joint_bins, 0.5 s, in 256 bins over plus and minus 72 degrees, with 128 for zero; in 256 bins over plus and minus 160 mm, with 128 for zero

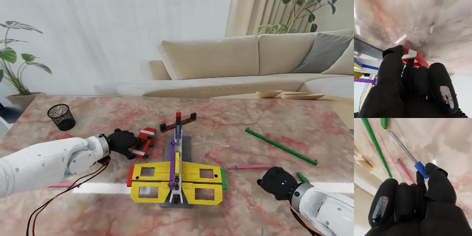R joints -110 -32 76 -99 -88 -11 -4, 371 -349 34, 0 -3 -100, -95 -30 1, 12, tips 7 -145 184, 13 -155 178, -26 -133 97, -14 -131 88, 7 -125 77. L joints 32 -51 11 -61 15 -15 18, 519 146 35, -10 -38 -92, 96 -27 0, 27, tips -43 132 192, -35 153 185, -41 124 94, -31 126 85, -12 122 85. Camera 96 -12 689, 68 -1 -73, 0 -100 1

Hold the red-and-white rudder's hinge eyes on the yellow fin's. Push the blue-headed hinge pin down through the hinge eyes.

115 133 144 111 165 115 130 0 128 128 128 128 128 128 128 128 128 128 128 128 128 128 128 124 157 118 84 88 147 102 36 128 128 128 128 128 128 128 128 128 128 128 128 128 128 128
